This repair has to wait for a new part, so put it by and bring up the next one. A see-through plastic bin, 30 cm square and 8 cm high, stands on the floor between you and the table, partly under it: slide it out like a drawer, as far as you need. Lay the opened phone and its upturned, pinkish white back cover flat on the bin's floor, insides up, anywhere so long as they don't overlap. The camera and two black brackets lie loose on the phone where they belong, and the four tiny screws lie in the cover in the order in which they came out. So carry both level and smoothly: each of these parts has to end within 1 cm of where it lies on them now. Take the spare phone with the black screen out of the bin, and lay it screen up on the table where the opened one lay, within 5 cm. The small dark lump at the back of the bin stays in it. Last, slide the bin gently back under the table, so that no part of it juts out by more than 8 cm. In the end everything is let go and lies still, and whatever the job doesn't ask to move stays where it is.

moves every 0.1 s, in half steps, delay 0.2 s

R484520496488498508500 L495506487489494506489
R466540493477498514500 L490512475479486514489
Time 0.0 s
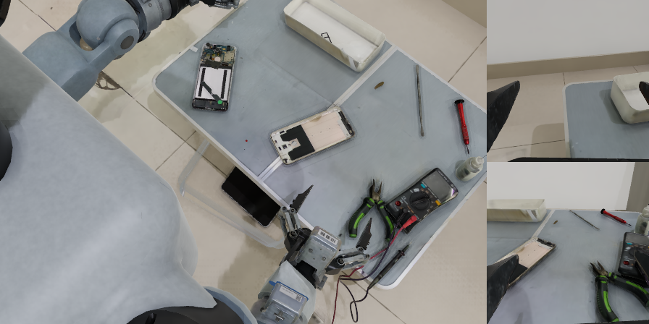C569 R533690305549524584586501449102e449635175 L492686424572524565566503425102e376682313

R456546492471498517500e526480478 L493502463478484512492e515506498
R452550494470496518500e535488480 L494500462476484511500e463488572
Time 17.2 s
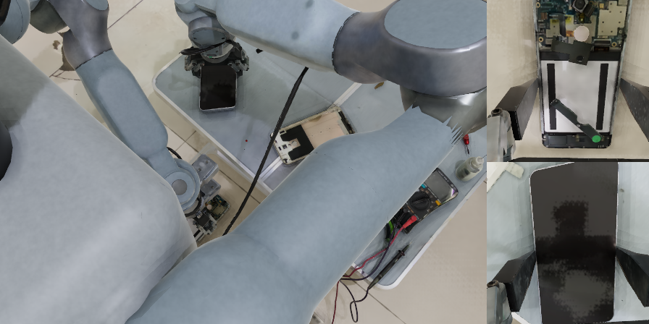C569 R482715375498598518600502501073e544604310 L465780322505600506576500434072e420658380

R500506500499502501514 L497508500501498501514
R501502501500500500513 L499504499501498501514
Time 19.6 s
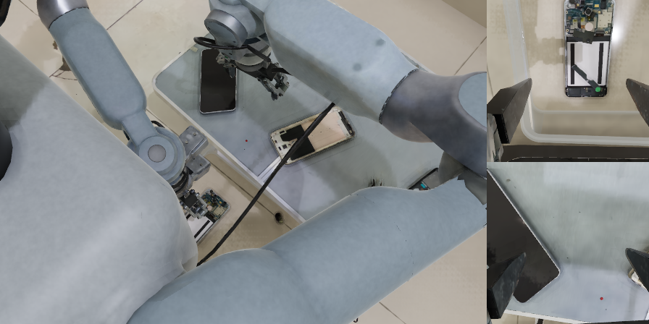C569 R501705362505599513581504442091e558612291 L459751326504600506574501433084e410644392

R555498458499534501500e524524441 L460456534
R553502457497536503500 L462456536500502500500
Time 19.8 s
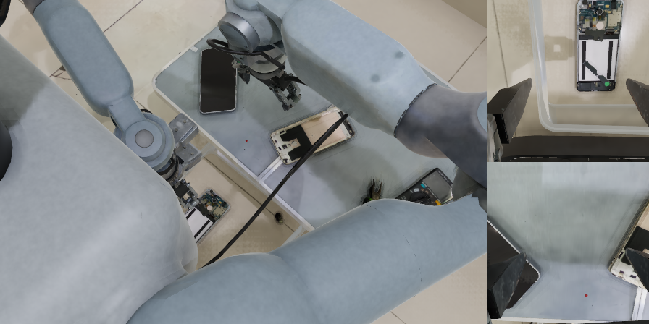C569 R507705358506599511573503432091e561614285 L454746330503600505574501433084e405640395

R554500460497534503500 L460456534
R556500459499534501500 L462456533
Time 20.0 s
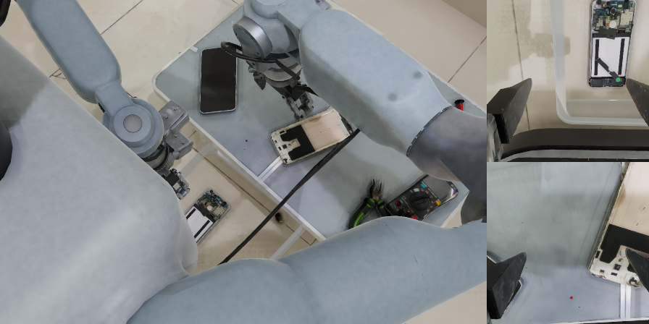C569 R512705354506599509564503423091e563615279 L450742334503600505573502432084e399635397

R533498476500520500500 L480472519499502499500
R519500482500512500500 L482476516
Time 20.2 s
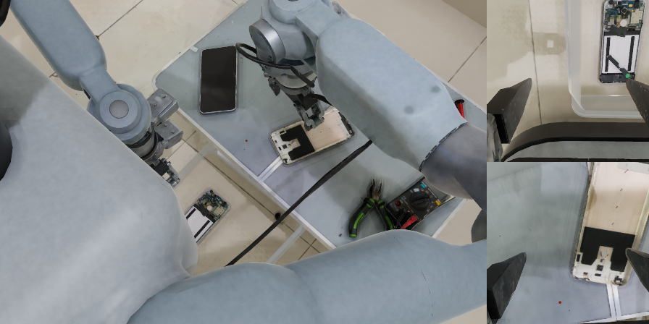C569 R518705350507599508554503416091e565615274 L446738337503600506573502432084e394630398

R516500485499512501500 L478476521
R521500484499514501500 L477476522
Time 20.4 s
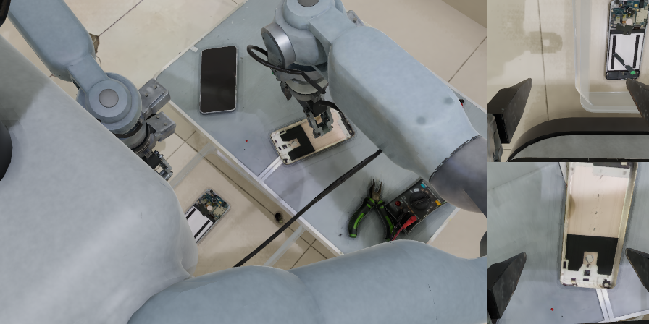C569 R521705348507599507549503413091e566615271 L443735340503600505573501431084e388626398

R518500489500510500500e503512481 L484480515
R514500491500508500500e501512484 L488482513
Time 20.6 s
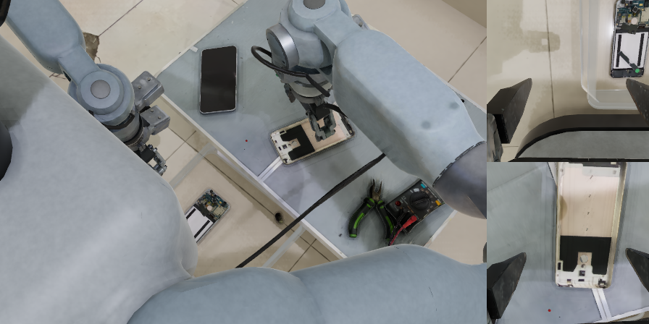C569 R522705347507600507546503411091e566616270 L441734341503600505573501431084e385624398

R507500493500506500500 L491486510
R508498494500506500500 L495488509
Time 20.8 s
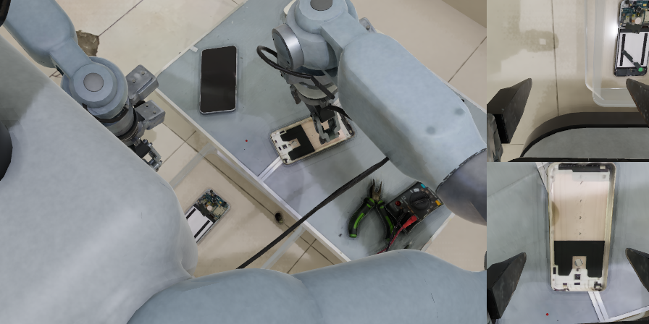C569 R524705346507600506544502410091e567616268 L439732343503600505573501431084e382622398

R506500497 L493490507500502500500
L493490507
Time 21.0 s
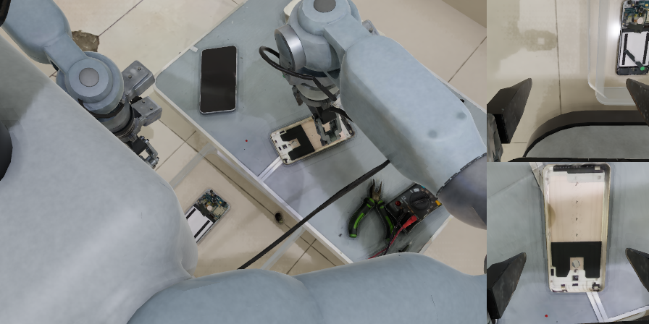C569 R524705346508600506542502409091e567617267 L438731343503600505573501431084e380620398

L493490507
L496492507
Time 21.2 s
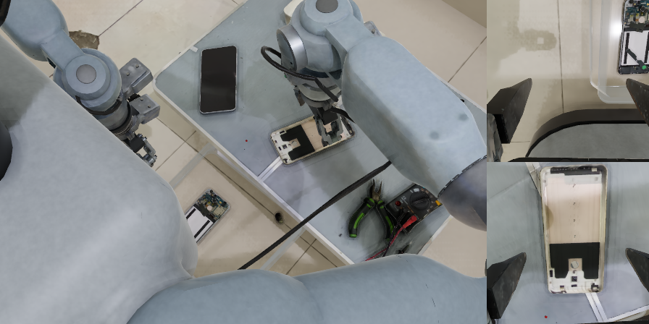C569 R525705346507600506542502409091e567617267 L437730344502600505572502431084e378619398

L499496504
hold
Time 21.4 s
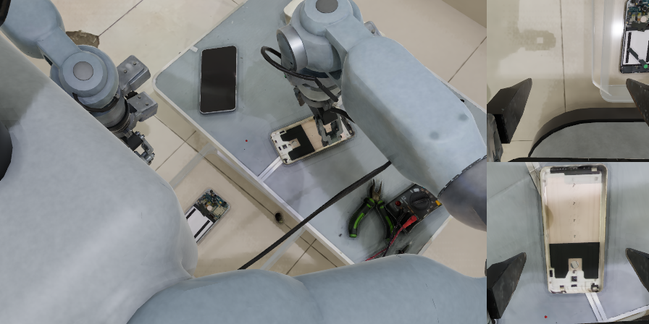C569 R525705346507600506542502409091e567617267 L437729345503600505572502431084e377618398

hold
hold
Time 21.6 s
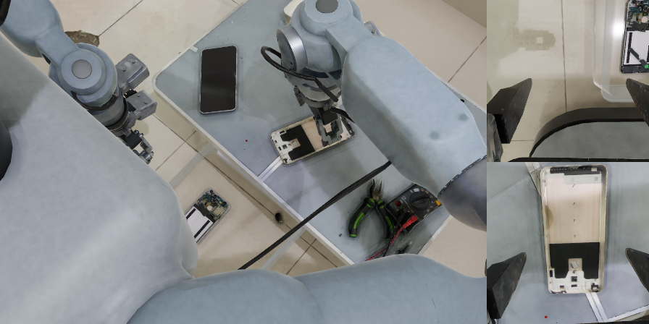C569 R525705346507600506541502409091e567617267 L437729345503600505572502431084e377618398

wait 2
R503520500
R504542501
R504546498
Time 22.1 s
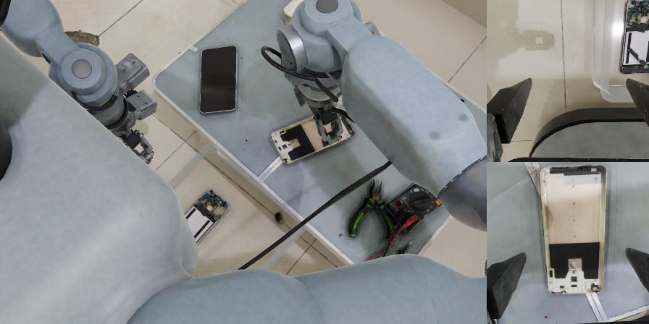C569 R525707346508600506541503409091e567618267 L437729345503600505572501431084e377618398

R503540500
R503530500
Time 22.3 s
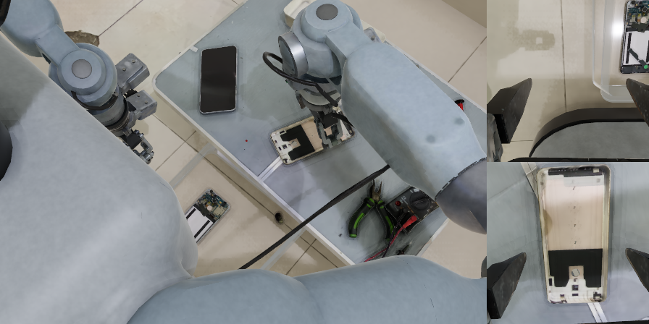C569 R525711346507600506541503409091e566619267 L437729345503600505572501431084e377618398

R501524499e494524497
R500512500500500500468e496518499
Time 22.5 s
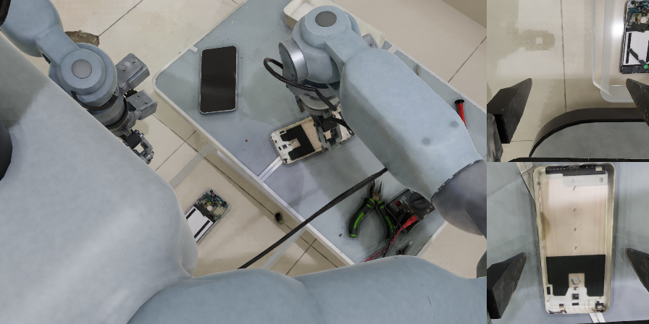C569 R526715346508600506541502409091e566621267 L437729345503600505572501431084e377618398

R497504500500502500468
R499500501500500500477
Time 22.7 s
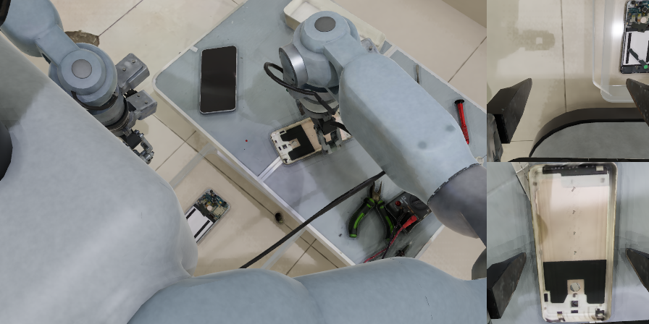C569 R526716346507600506541502409077e566623267 L437729345503600505572501431084e377618398

R499498501500500500489
R499490501500500500489
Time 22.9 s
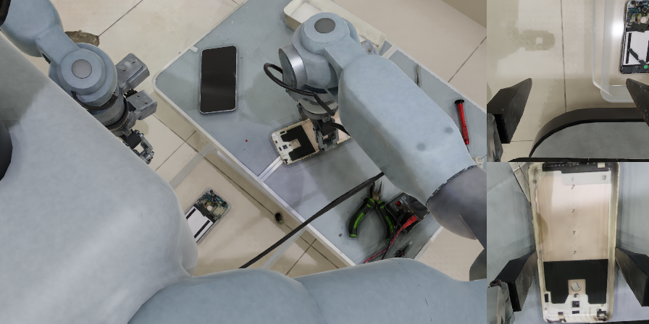C569 R526716346508600506540502408071e565623267 L437729345503600505572501431084e377618398

R499482501500500500489
R499464504
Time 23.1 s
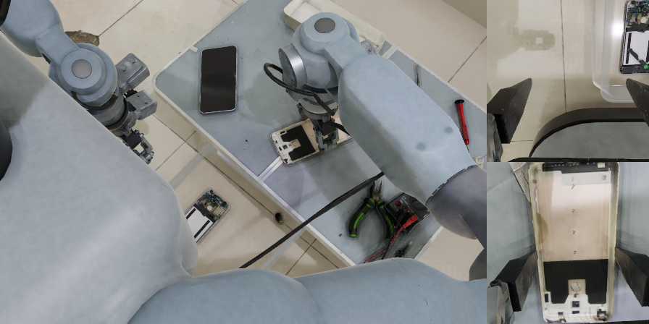C569 R526715346508600505540502408071e566622267 L437729345503600505572501431084e377618398

R500450503
R502454504
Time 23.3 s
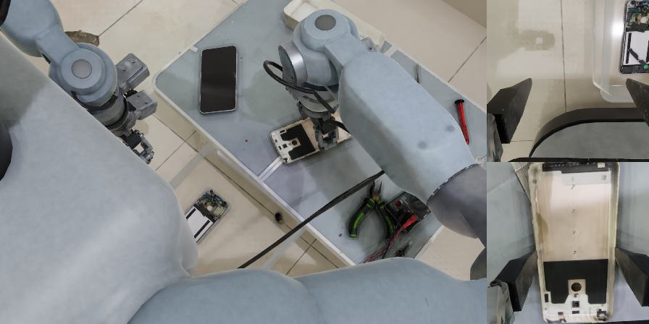C569 R526711346507600505540502408071e566621267 L437729345503600505572501431084e377618398

R500468503
R499486501
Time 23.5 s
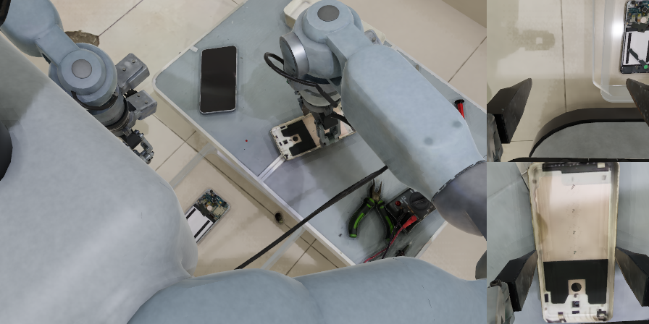C569 R526707346507600506540502408071e566619267 L437729345503600505572501431084e377618398

R500494500
hold
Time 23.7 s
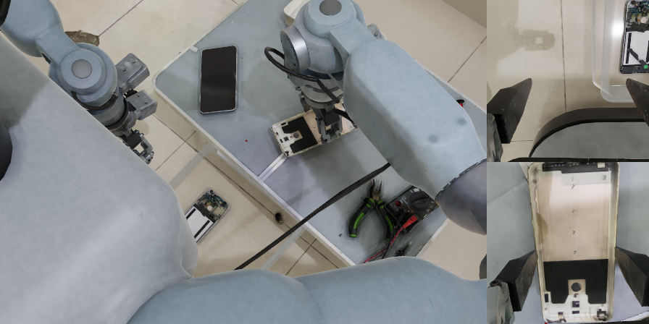C569 R526706346508600506540502408071e566619267 L437729345503600505572501431084e377618398

hold
hold
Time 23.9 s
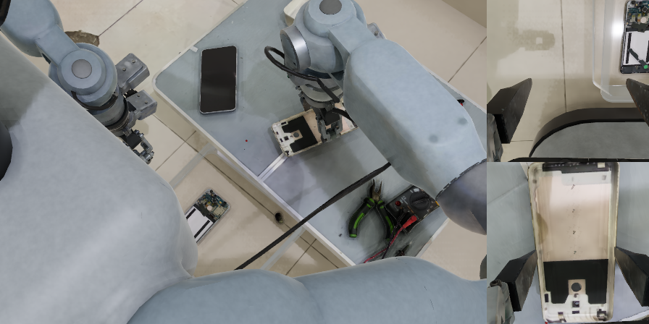C569 R526706346508600506540502408071e567619266 L437729345503600505572501431084e377618398

hold
R493498493500498500490
R485500484
R467502465500492500490
R455504448500490500490
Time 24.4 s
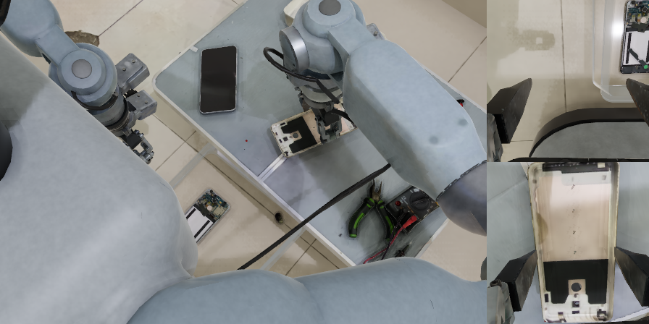C569 R524706344507600506541503409071e567619265 L437729345503600505572501431084e377618398

R449506443499490501490
R449504443500488500490
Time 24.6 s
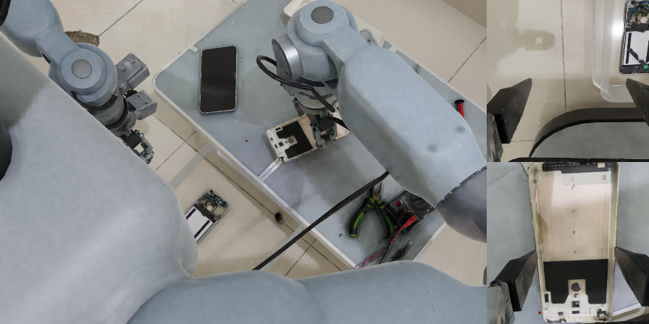C569 R521706340507600507543503410071e567619264 L437729345503600505572501431084e377618398

R449504443500488500490
R448506441499488501490
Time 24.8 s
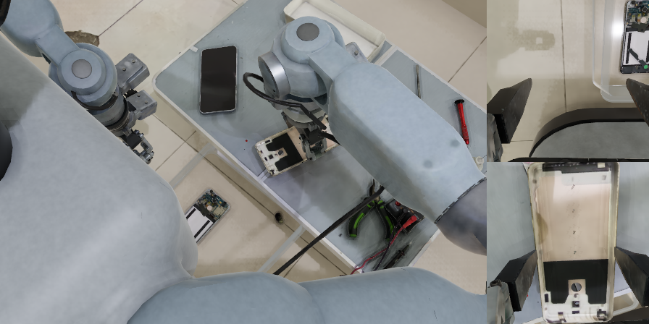C569 R516706335507599507546503411071e567619261 L437729345503600505572501431084e377618398

R449506443497490500490
R448504441499490499490
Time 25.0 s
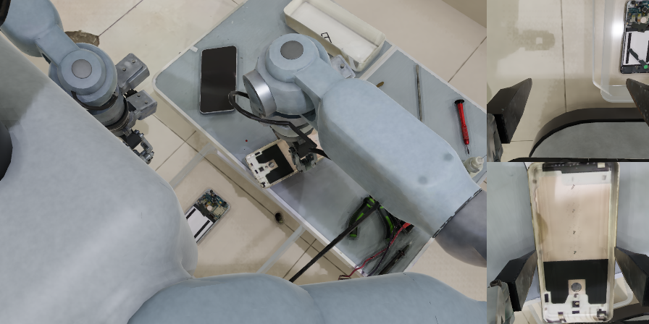C569 R511706329507600507550503413071e568620260 L437729345503600505572501431084e377618398

R447504443500488500490e503488500
R447504440499488501490e503484503
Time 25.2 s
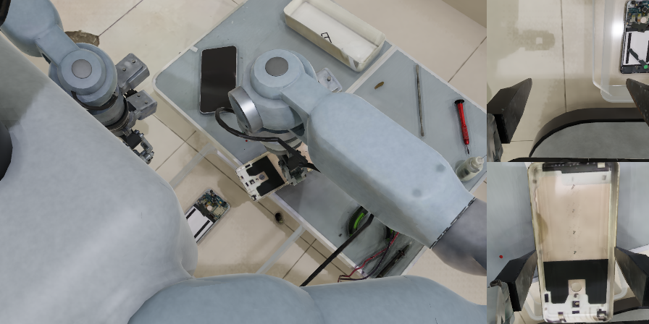C569 R505707322507599507553502415071e568620259 L437729345503600505572501431084e377618398

R451502441500488500490
R451502444500488500490
